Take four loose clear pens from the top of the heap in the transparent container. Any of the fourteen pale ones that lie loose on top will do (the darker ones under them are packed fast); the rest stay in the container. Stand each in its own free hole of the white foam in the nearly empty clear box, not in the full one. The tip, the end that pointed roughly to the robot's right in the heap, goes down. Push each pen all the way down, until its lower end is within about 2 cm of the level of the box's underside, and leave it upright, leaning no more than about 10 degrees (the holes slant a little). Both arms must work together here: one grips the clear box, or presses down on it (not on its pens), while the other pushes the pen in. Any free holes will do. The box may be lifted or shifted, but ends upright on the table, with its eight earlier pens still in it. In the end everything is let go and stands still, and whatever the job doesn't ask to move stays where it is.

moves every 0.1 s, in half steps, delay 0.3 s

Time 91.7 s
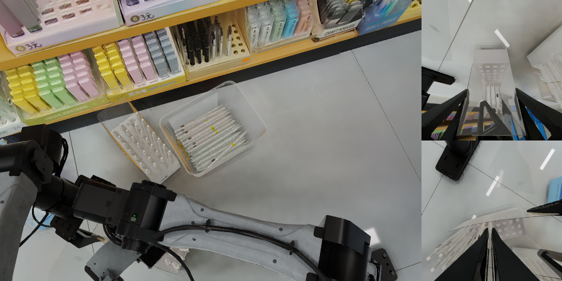C572 R465669253478595480427498568009 L447671266539589475547504588083

R504414507 L465448525523508501500
R513394506 L455432530533514502500
R530400524504500501500 L474444523530526505500
R548420542502500501500 L493462515525536508500
R558446549 L506484508517536507500
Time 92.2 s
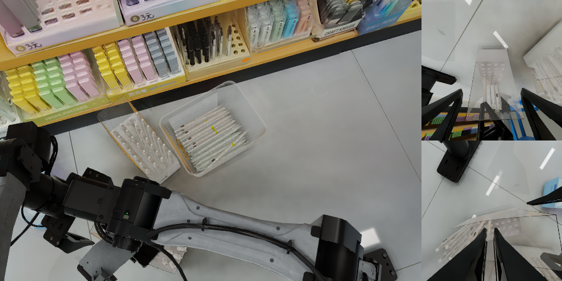C572 R462661254477595481427496568015 L443665268539590482547498588097

R563442555504500501500 L512492510514538509500
R558430551505496510500 L512492514516540509500
R557428547507496512500 L512490516518538510500
R561422546507496517500 L514490517519538508500
R565420547509496517500 L514490517520540510500
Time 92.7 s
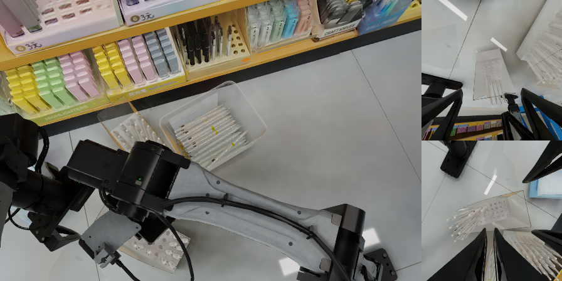C572 R468654265477596483429495570015 L443660269532594484562492578097

R565426541509494517500 L513488521520538508500
R567428541512494516500 L514488523520540508500
R570432538514494517500 L513488527520540508500
R567436535514494515500 L513490527520538508500
R571436534518496516500 L515490527520540510500
